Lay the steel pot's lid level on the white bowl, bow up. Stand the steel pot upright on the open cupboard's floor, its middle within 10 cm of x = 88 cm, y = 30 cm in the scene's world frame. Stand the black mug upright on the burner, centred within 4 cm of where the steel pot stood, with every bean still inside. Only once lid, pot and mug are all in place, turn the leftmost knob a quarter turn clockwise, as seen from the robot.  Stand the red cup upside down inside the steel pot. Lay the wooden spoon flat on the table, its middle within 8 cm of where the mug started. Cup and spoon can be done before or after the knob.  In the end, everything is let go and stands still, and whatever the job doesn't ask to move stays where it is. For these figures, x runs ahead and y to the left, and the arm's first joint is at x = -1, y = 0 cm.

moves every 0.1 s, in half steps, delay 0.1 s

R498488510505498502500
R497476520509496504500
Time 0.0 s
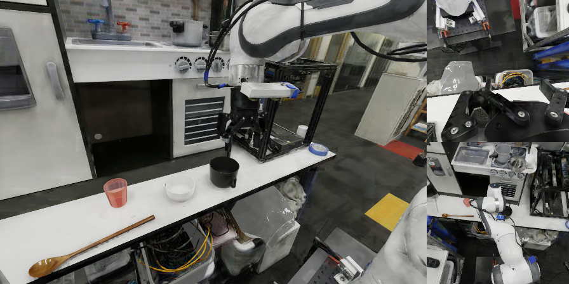C530 R525580368508596475410496457088e615499312

R494444546522492512500
R491414570533488517500
R490388586542486521500
R492374594548484523500
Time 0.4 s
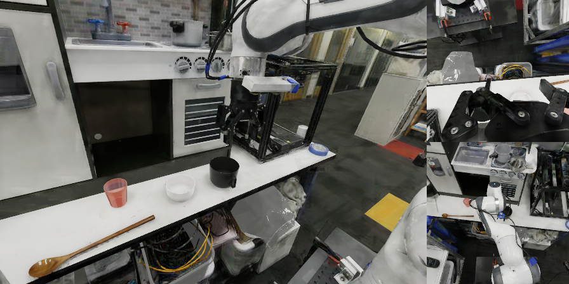C530 R523574374503599484412496453088e616499311

R493370598550482524500
R492370600549482522500
R493382593544484520500
R495392588540486518500
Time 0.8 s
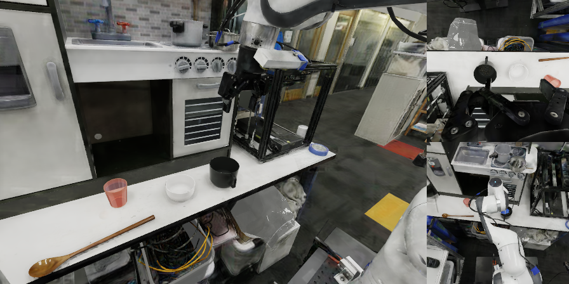C530 R521558386492600506416497446088e620500307

R497420569531488513500
R499440552524490508500
R501464533515494503500
R503478523510496502500
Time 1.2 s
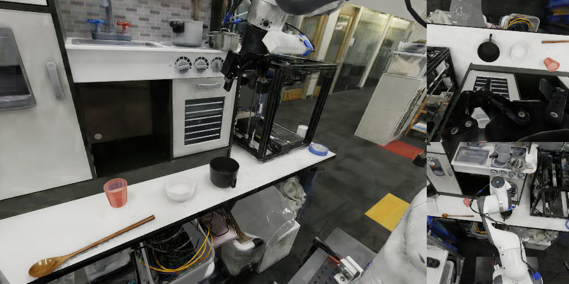C530 R520545397482596523419499441088e623500304

R504484516506498499500
R505488515
R505488513
R505488513
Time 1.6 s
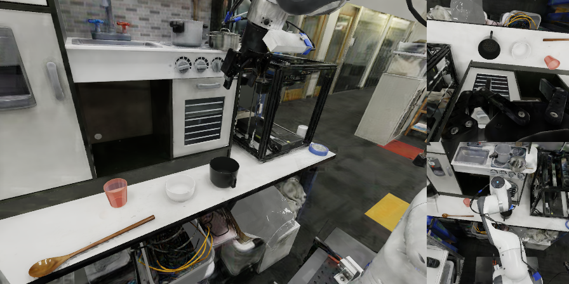C530 R520544397482595524420500441088e623500304

R504488512
R502492508
R499496503
hold
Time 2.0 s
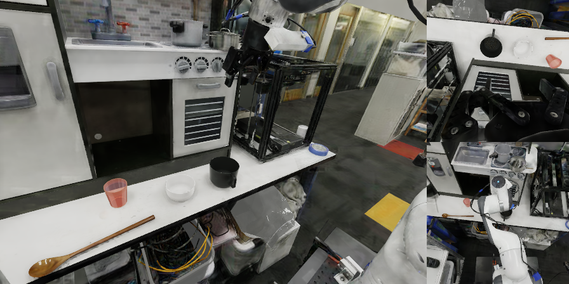C530 R521542399482595526420501440088e623500304

hold
hold
hold
hold
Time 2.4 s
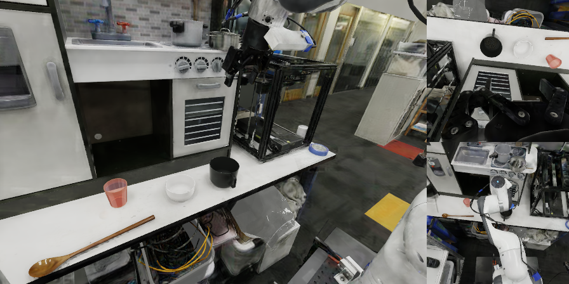C530 R520542399482595526420501440088e623500304

hold
R501490511501500502460
R502476521502500504460
R506444551505498506460
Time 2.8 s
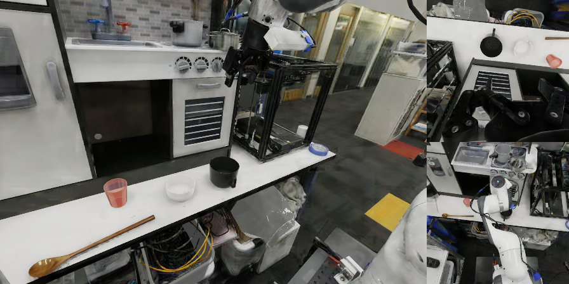C530 R520542399482595526420501440079e622500304

R507418575509498509460
R509394598513498512468
R509382610515496512478
R509376614515496512488
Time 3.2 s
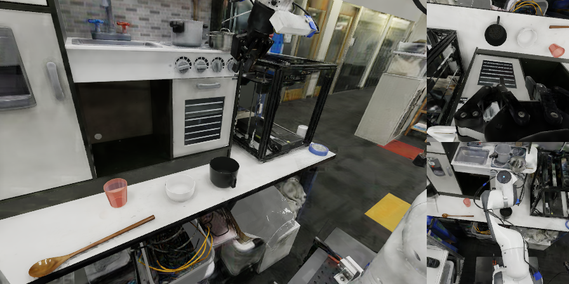C530 R522530410477592532420501440039e621500307

R505374616515496512500
R503374617513496513500
R501376616513496512500
R490386613511490512500
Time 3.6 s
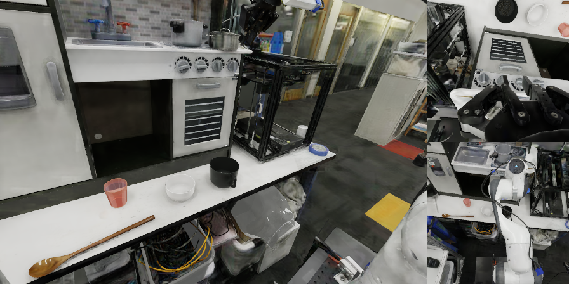C530 R525511427471586541420502440031e616499315

R480396611511486512500
R464420610510476515500
R452440609510470515500
R442464603509464513500
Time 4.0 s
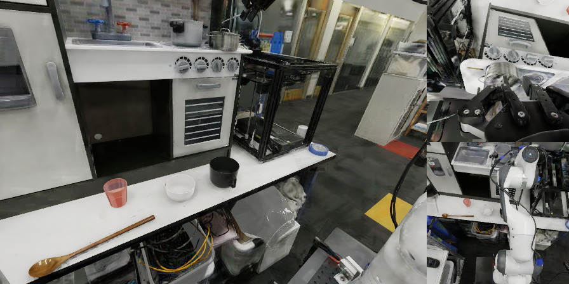C530 R525497442464582545423502436031e610500325

R437478597509462513500
R443484574508468512500
R453486553506474508500
R467484528505484506500
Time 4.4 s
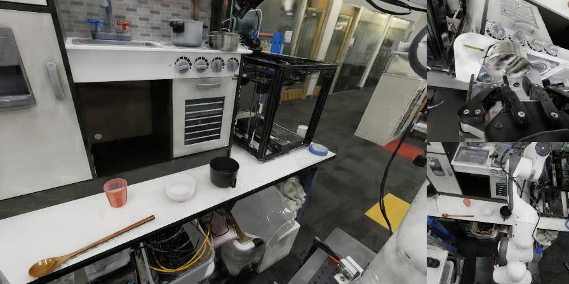C530 R518495458451577541436501423031e602504339

R477482507503490505500
R484482495500492504500
R488484490499494503500
R491488491
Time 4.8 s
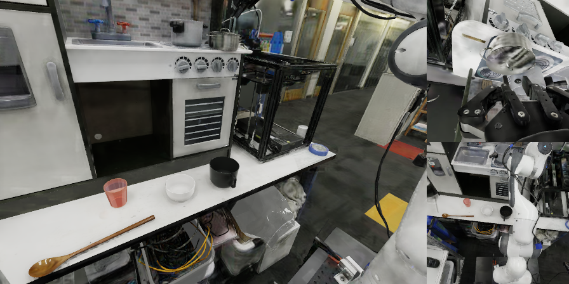C530 R516494461449576541439502421031e600507344

R492490493
R493494495
R495498498
R496500500
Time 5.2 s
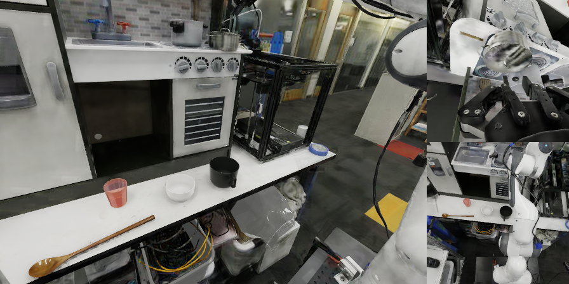C530 R515493460448575540441501420031e599507345

hold
hold
hold
hold
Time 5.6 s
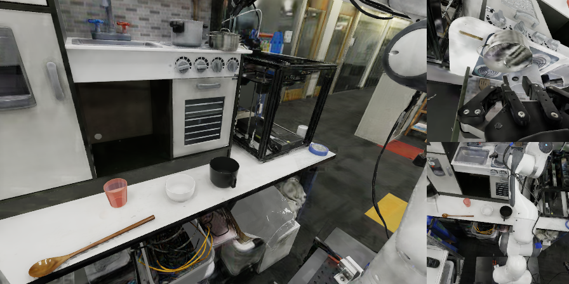C530 R515493460447575539441501419032e599507345

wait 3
R499506503501496502500
R494514505502492504500
R484532517504478507500
R477548530505468509500
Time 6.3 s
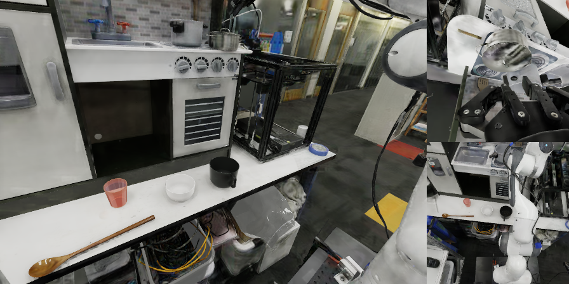C530 R513493460446575538444501417032e599508346

R480558539505468511500
R481558543505472511500
R485548532506482508500
R488536520504490504500
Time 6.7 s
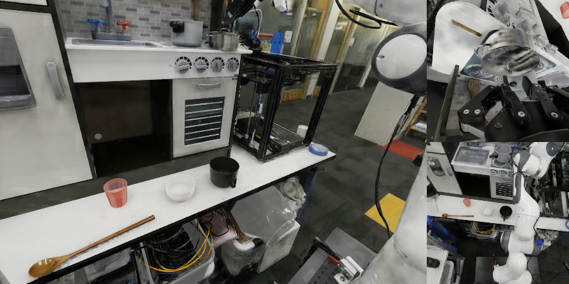C530 R511501465437572529457500409032e598509349

R490522507504496503500
R492514502
R496508500
R500506500
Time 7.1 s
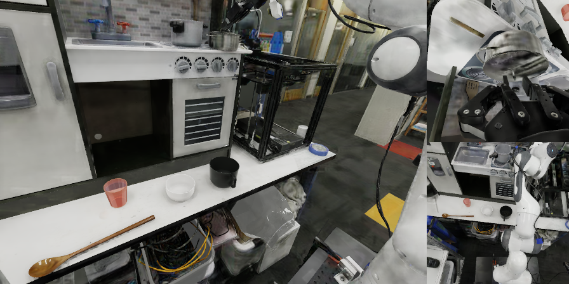C530 R509504466436572528461500408032e598510351

R500506500502500504468
R500506500502500504468
R500506500502500504472
R502506499502502504482
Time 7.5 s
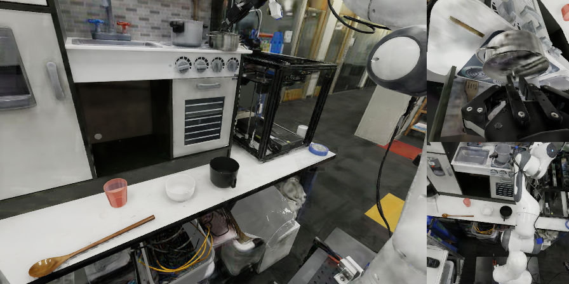C530 R509504467436571528461501408013e598510351

R504506498499502503492
R506506495
R506500495
R506492495
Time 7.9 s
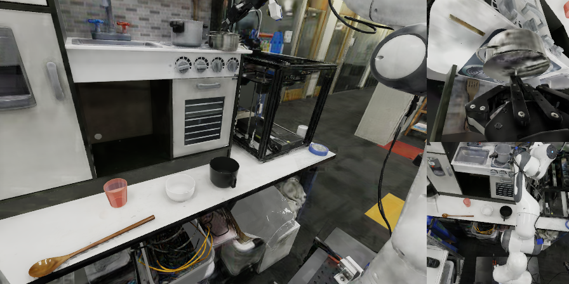C530 R508504467435570529460501408004e599510350

R504470496
R505450493
R504442494
R501444497
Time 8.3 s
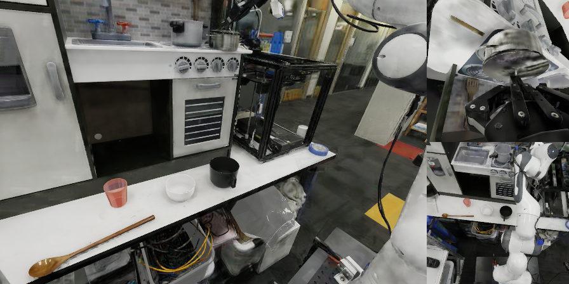C530 R509503466435570528461501408004e599509349

R496462506
R493478513
R491490513
R491492513
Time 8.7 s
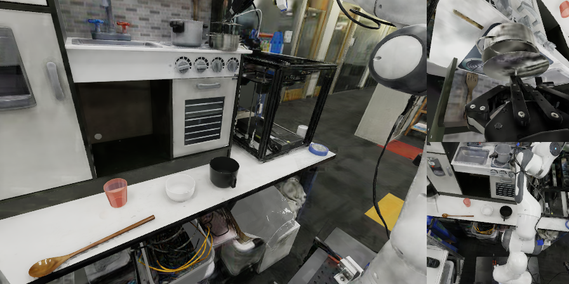C530 R510497464434570528462501408004e599510351

R494492510
R496490509
R496484509
R497474508
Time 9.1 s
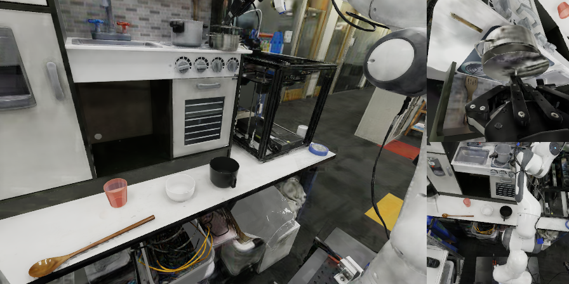C530 R510499465435571526461499408004e598511353

R501464502507500501496
R503460496507500501496
R504466496507500501496
R503480496
